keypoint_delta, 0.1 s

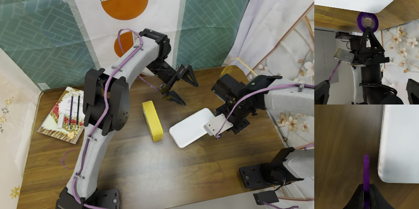R 254 595 224, 1 100 -1, -53 1 85, 5. L 112 494 308, 76 45 -47, 55 -6 84, 86. Camera 665, 0 88 47, 100 0 0

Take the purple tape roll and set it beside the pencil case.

R499505501495500505501499496 L500500500502500504498501496
